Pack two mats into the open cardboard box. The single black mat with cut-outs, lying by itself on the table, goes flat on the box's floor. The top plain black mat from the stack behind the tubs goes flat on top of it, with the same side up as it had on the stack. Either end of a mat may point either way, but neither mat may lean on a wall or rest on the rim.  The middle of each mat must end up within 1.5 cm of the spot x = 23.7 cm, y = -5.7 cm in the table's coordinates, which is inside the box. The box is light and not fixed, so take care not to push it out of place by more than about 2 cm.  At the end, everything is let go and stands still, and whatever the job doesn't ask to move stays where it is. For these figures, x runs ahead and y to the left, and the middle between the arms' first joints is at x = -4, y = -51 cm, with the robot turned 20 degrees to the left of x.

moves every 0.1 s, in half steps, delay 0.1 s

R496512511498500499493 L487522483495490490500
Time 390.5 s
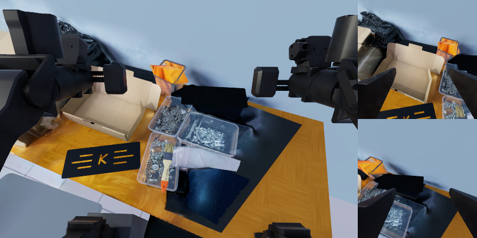C557 R563581334501562578600499499086 L449582338502562578600501497087

R495526522496502501494 L475546467488478479500
R492546537491502501487 L459578444482460467500
R489556547491504501491 L450596429478450459500
R487562551489504501482 L444608420477440455500
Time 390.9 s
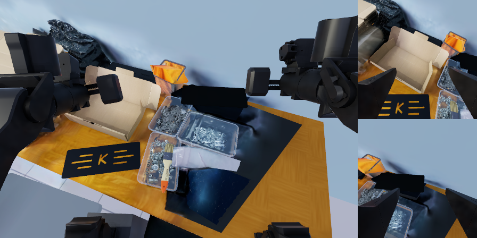C557 R562587339502565576600499499067 L443593331498570572597485517086

R487562553489504501495 L445608419478436453500
R487562553489504501480 L448606415481432456500
R487562553490504499500 L449606413482428458500
R487562553490504499481 L454600415485424461500
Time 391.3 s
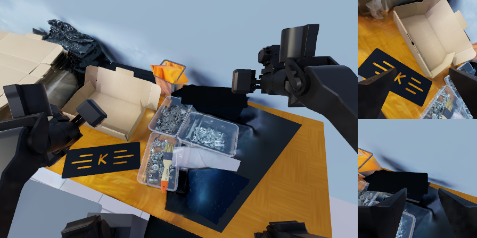C557 R560599348503570571600499497050 L433612316492580560575465556086

R487560553489504501500 L456598416487422462500
R487560553491502501480 L459592419490422465500
R489562553489504501495 L461590420491422470500
R487558553491504501483 L471570434493436477500
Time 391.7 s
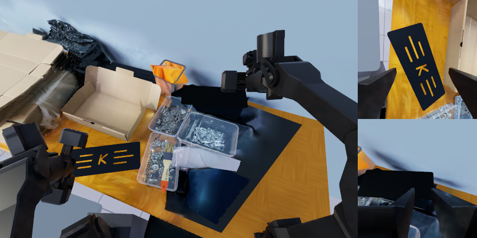C557 R556613360505576565600498495018 L422634297485589543518459590086

R486558550489504501500 L479552449495450484500
R491548541492502499486 L491524476498476493500
R493536534494502500500 L499508491501492498500
R496518518
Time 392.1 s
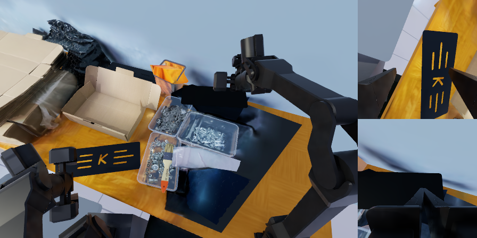C557 R554624368506580559600497493000 L419643289483592536487462592086

R500504506
hold
hold
L496514507
L492528512
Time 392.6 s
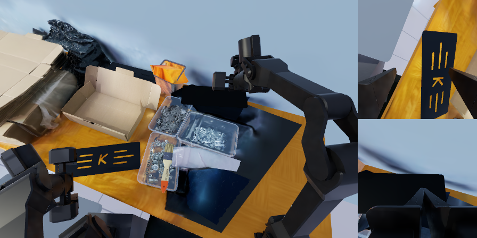C557 R554626370507581559600498492000 L419642288482592536487461591086

L489544522
L487556525
L489552520
L494544513
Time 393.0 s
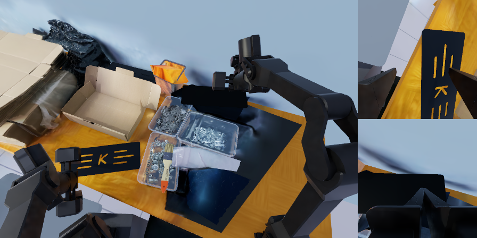C557 R554626370507581559600498492000 L417652293483591537488461591086

L496532505
L499522502
L500516500
L500512500
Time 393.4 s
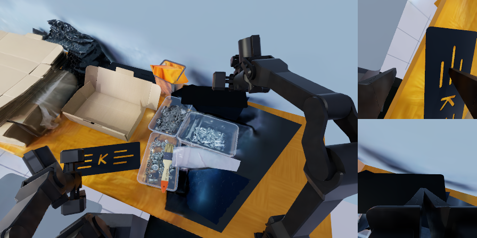C557 R554626370507581559600498492000 L416657294482591537488461591086

L496510499
L492510493
L484508491
L480506489
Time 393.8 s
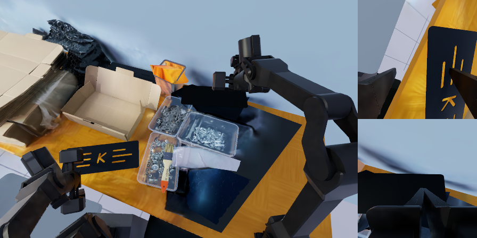C557 R554626370507581559600498492000 L414658295482590539489459590087

L477506488
L476504490
L476504490
L477506488
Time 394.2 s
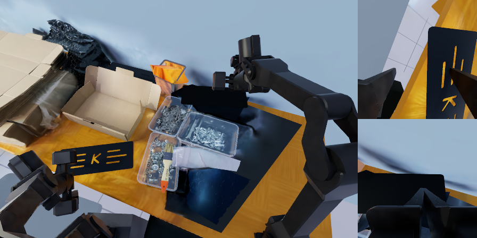C557 R554626370507581559600498492000 L410658294482590539489458590087

L477506488
L477506488
L477504488
L477506486
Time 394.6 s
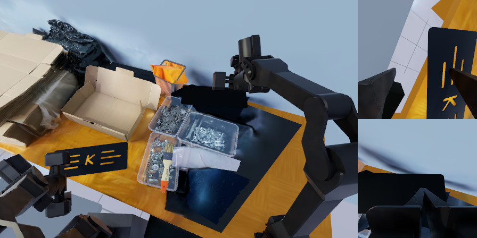C557 R554626370507581559600498492000 L404658293482590539489458590087

L475504487
L477506488
L482506490
L489506490
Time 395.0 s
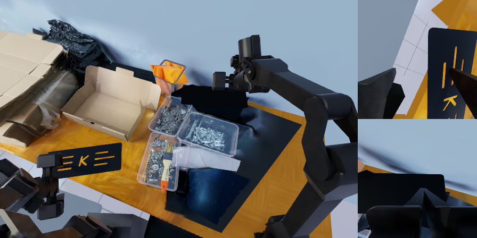C557 R554626370507581559600498492000 L399658292482590540489458590087

L500500500500500500500
L500500500500500500500
L505506497
L499504496
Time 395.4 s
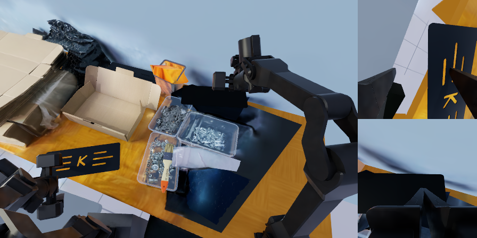C557 R554626370507581559600498492000 L399658292483590540489458590088

L501502496
L501502496
L502496501496492513494
L503488505492484529494
L502484507491480535494
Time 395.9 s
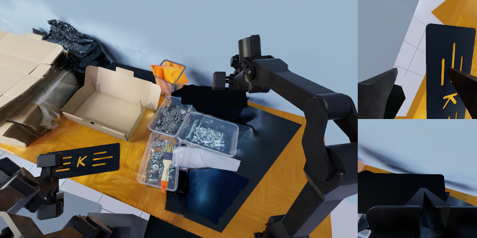C557 R554626370507581559600498492000 L399657292476590537489459591081

L500482506491478535500
L500488506495488522500
L501496503499496508500
hold
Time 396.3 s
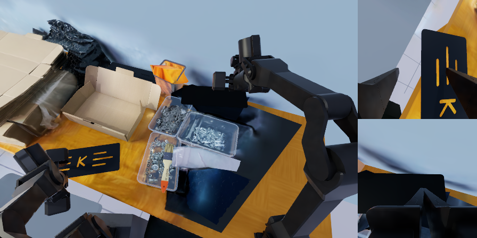C557 R554626370507581559600498492000 L399655292456585528485463592077

hold
hold
hold
R497512516504500499500 L485490508500500500493
R496526532509502499500 L472482514500500500493
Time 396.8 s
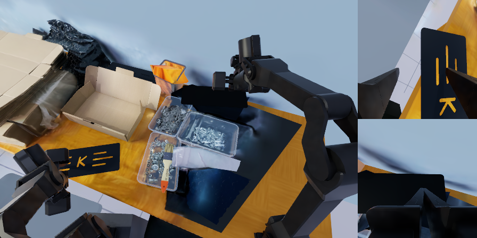C557 R554626370507581559600498492000 L400655292456585529486462591076

R491540554515504499500 L470492513500498500492
R489548566518504497500 L475504513500500500494
R488550563518504497500 L484512510500500500495
R493546554515504499500 L489514507
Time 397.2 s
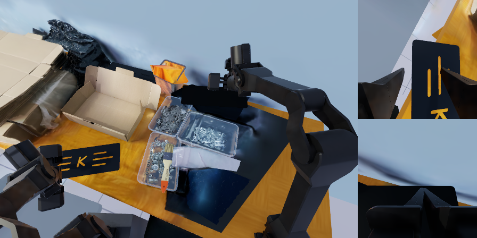C557 R552634380509574566599497490000 L394654295456585528485462591060

R494536536508502501500 L497510503
R499532521
R501524511
R500518506
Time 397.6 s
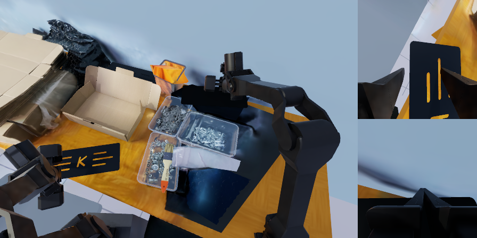C557 R551642387510571570599497488000 L393655296456585529486462591059

R499508504
hold
hold
hold
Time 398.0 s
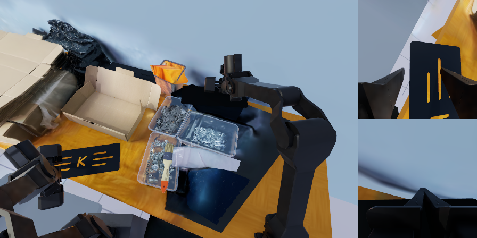C557 R551644387510571570599497488000 L393655296456585529486462591059

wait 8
L500500500500500500460
L500500500500500500460
L500500500500500500460
L503504497500500500469
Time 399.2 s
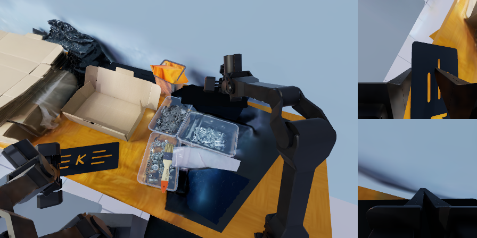C557 R551644387510571570599497488000 L392654297454584530486459590032

L504506495498500499471
L504506495497500497472
L504506495497502497472
R500500494 L504502493
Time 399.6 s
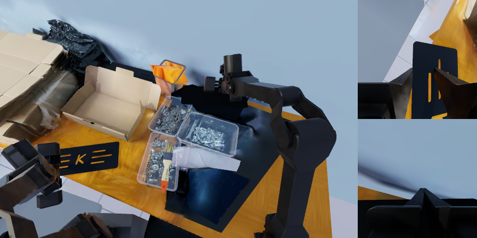C557 R551644387510571570599497488000 L392653297454583531486459590029

R502500488 L505498491
R499500478 L504486493500500500490
R496500473 L505480491500500500475
R495502471 L505468497501500498477
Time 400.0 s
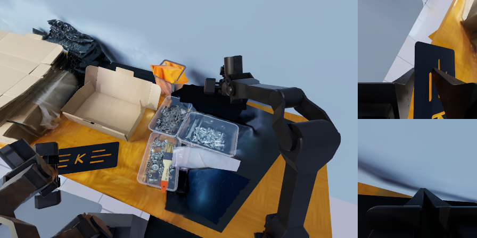C557 R551644385510571570599497488000 L392652297454583532486458590024

R497502472 L504460501499500497481
R499500472 L499448515500500500484
R499502472 L497442522502500501487
R497504476 L496438532504500499489
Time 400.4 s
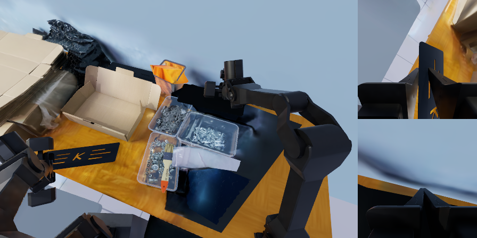C557 R550643380510570571599498488000 L392644297455584531486459590012

R497504478 L493434540504500499492
R498492487 L492428525504500501495
R501478496 L491424508
R517458487498502499514 L492420512506506502500
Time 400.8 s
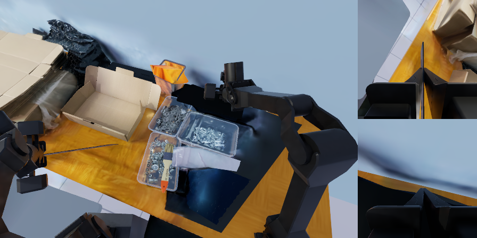C557 R550642376511571570599497488000 L391630303455583533486457589001

R536440474500506500508 L492416529510512501500
R563434443500512500519 L497426566518520502500
R584440418497516501507 L500434597526526504500
R595442405496516501526 L507454618530528504500
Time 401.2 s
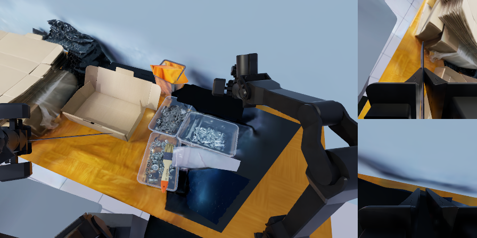C557 R559630369514571569598498483016 L390615312458580544494450586001

R595440403496516501512 L512468624531528502500
R596442401496516501523 L522494623528530497500
R596440401496516501512 L533506625527532496500
R598442402495516503522 L545528612523534495500
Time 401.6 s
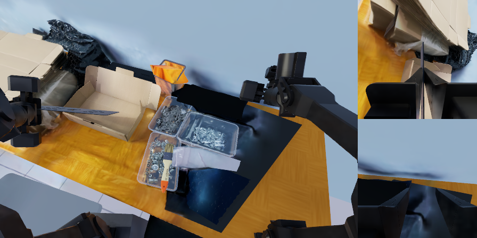C557 R578617350521573565596498471047 L393611336470569566511434574001

R596440401495516503511 L555542602520536492500
R595442403496518501522 L549544575515530492500
R593442404497516501512 L541540554511522493500
R574452423497512501516 L523520527507510498500
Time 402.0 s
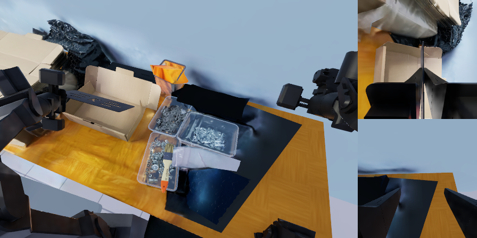C557 R598605330528575560591498460076 L403620355489561578521424562001

R556464440497510501505 L508504509
R526482471498504499505 L500496500
R510494489 L500494500
R499500502
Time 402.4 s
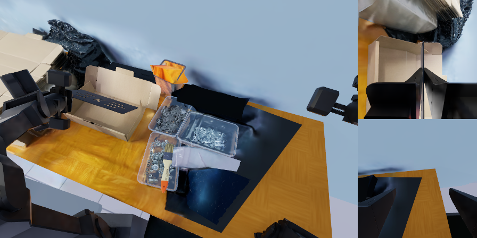C557 R607599320531576557589498454086 L405622357492560580523423560001

L500496500
hold
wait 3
L496512499505502497500
L494526498509502497500
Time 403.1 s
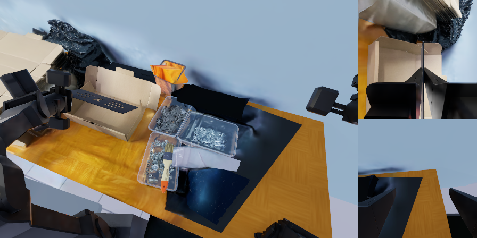C557 R607599320531576557589498455086 L405622356492559580523423559001

L495542496513502494500
L494554494515502494500
L497558497510502495500
L496558499
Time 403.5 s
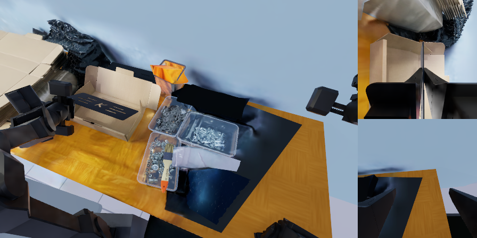C557 R607599320531576557589498455086 L404629356494553585521418553001

L500548500
L500540500
L502524501
L502516501
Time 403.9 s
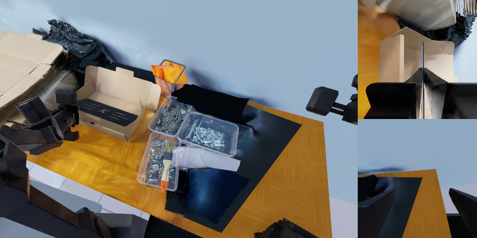C557 R607599320531576557589498455086 L403639355495552586520417551001

L501506503502500501514
L503496505502500501513
L501496503500500500511
hold
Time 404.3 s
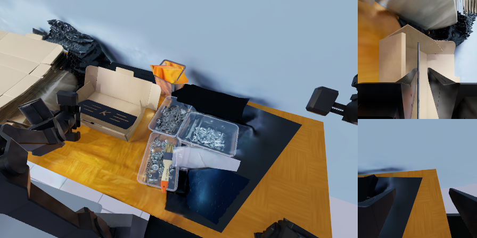C557 R607599320531576557589498455086 L403640356495551586520416551014

hold
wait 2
L502492488
L502484475
L508464469500500500508
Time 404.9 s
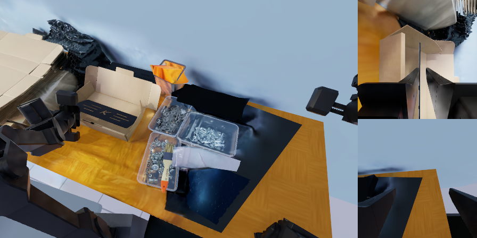C557 R607599320531576557589498455086 L403639355495551586520416551012

L513446468499502497508
L534436507499504496511
L553438543498508493507
L576444576496510492509
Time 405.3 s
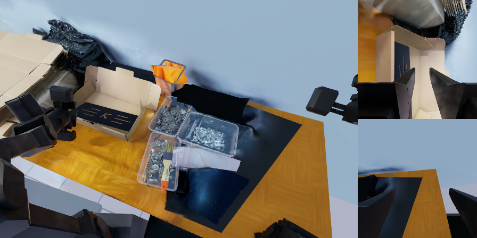C557 R607599320531576557589498455086 L406630351497551586519416551023

L589452586495508490500
L606456588497508491508
L611462579496508488505
L618466569493508489507
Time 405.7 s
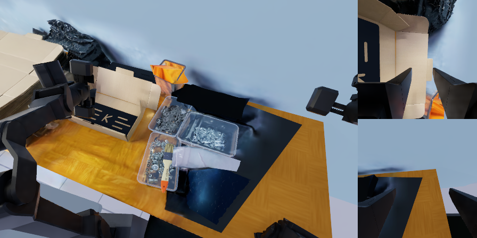C557 R607599320531576557589498455086 L427619370506554584517416552036

L626468558493508489500
L631472543492506491508
L636474534490504491505
L637480520490504492508
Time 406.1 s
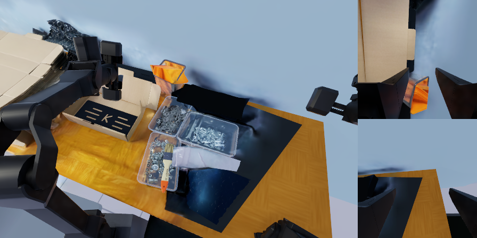C557 R607599320531576557589498455086 L452612381514557581514418555045

L640484508489504494505
L642494492487504496508
L639500481484504497500
L636510465484504499505
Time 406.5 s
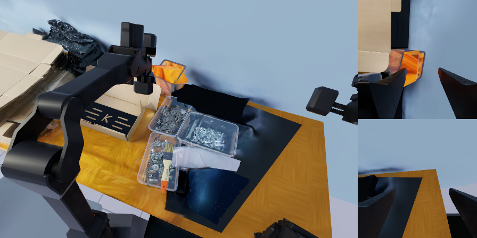C557 R607599320531576557589498455086 L481610381518563575513422562054

L633516455485504501500
L630528446484506503500
L626532438484506505500
L616542429484506510500
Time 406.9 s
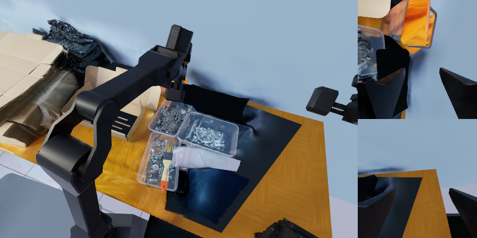C557 R607599320531576557589498455086 L507613372520571567517430569056

L609548424484504511500
L604554416485504512500
L596554414487506513500
L573546427492504512500
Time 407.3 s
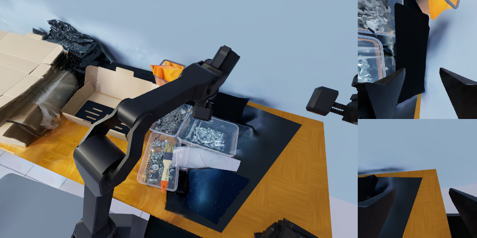C557 R607599320531576557589498455086 L529623356516579559524439575056

L554534444494504511500
L526516473496502505500
L509506492
hold
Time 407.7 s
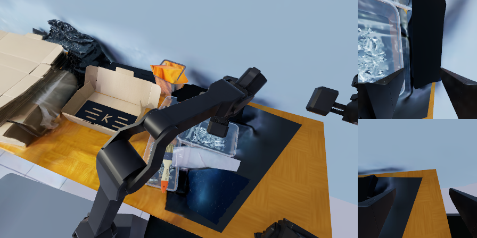C557 R607599320531576557589498455086 L539629346513582555530443577056

hold
hold
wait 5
L501516504500500500493
L499530515500498500493
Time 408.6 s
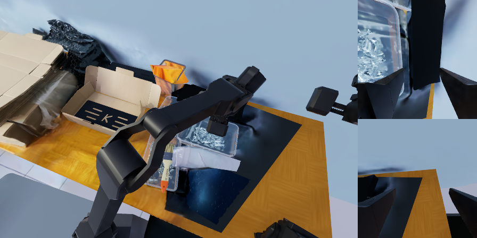C557 R607599320531576557589498455086 L538629346513582555529443577054

L503552524499500502489
L502558532500500500495
L504552533500500500494
L505544531
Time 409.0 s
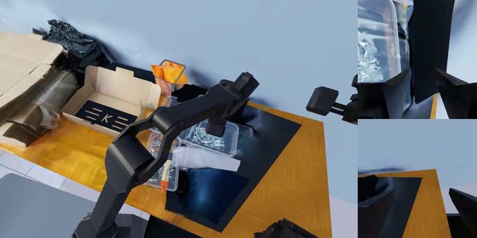C557 R607599320531576557589498455086 L539639351513582555529444577039

L506526521500500500495
L504516512
L500506506
hold
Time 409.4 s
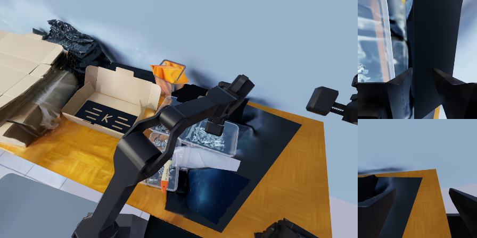C557 R607599320531576557589498455086 L539644355512583555529444578034

hold
hold
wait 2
L500502500500500500466
L501504503500500500466
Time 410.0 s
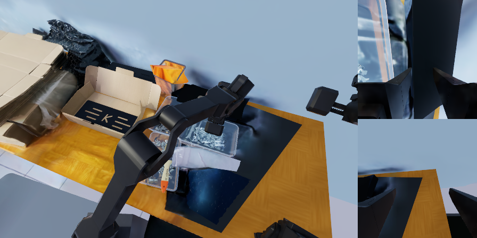C557 R607599320531576557589498455086 L539644355512582555529444577028

L501502504502500501479
L499510502499500502485
L501504498500500500485
L499498496500500500485
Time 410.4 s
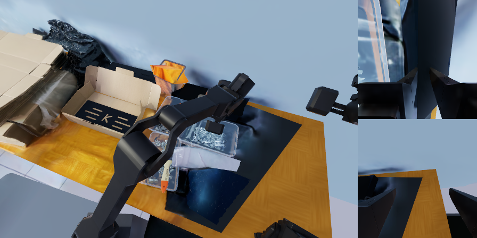C557 R607599320531576557589498455086 L540643356513581557528442576015

L499482496504500499490
L499470497507500498490
L500454500512500496488
L501442504515500494490
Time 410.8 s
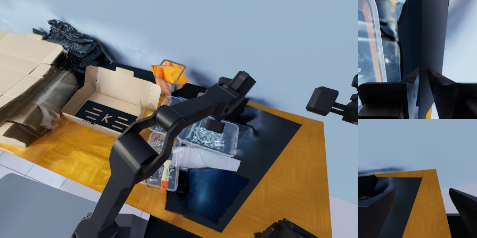C557 R607599320531576557589498455086 L540638357514578560527438574010

L497438495515502494492
L494436485514502496495
L483432473515514505500
L470426465519526513500
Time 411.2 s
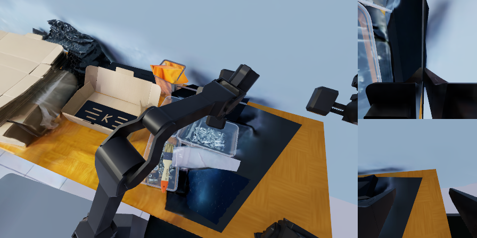C557 R607599320531576557589498455086 L539627356517572567525431568001

L446416474523538518500
L430410488529544520500
L405424500523532512500
L392438502518522502500
